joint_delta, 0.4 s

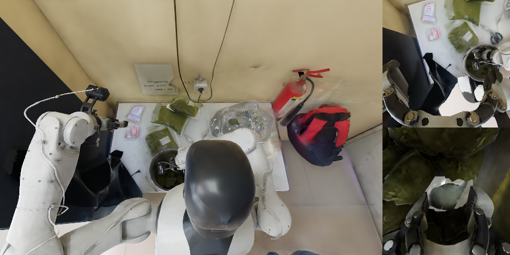R joints 17 -98 -38 -95 1 3 38, 284 128 21, 6 29 -95, 98 16 11, 61. L joints 56 50 -87 -107 -55 -6 -68, 354 349 508, 53 -13 -84, -25 -97 0, 120. Camera 15 55 1183, 41 -2 -91, -2 -100 2

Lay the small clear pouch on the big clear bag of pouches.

R488512508480536573507499
